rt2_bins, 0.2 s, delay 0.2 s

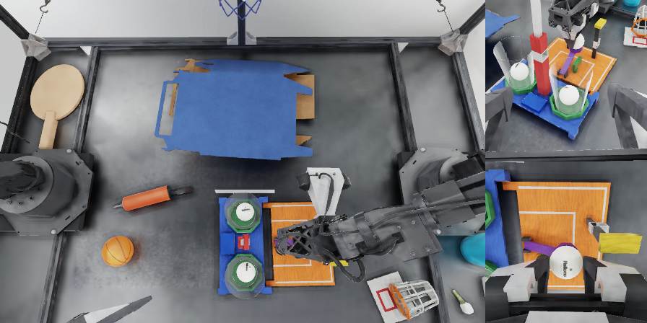R -115 -135 76, 0 0 -100, 3 -100 0, 37. L -241 123 234, 52 -80 -31, -84 -54 1, 80. Camera -127 0 688, 29 1 -96, 0 -100 -1

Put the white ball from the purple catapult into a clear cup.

0 130 122 156 128 128 128 161 128 128 128 128 128 128 0
